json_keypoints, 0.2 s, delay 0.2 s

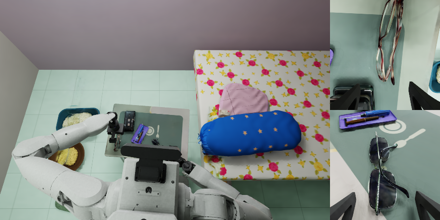R 312 -54 20, 57 67 -48, 76 -65 0, 75. L 397 293 68, -16 0 -99, -4 100 0, 60. Camera 34 -45 1362, 40 2 -92, 7 -100 1
{"right": {"points": [244.2, -134.3, 77.7, 276.0, -23.3, 20.0, 348.7, -84.7, 20.3]}, "left": {"points": [415.6, 293.5, 186.5, 395.2, 332.8, 68.0, 398.3, 253.3, 67.9]}}

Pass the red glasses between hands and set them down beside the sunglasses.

{"right": {"points": [231.8, -147.9, 99.7, 264.5, -37.1, 41.8, 337.0, -99.5, 42.3]}, "left": {"points": [415.5, 293.5, 186.4, 395.1, 332.7, 68.0, 398.2, 253.2, 67.9]}}
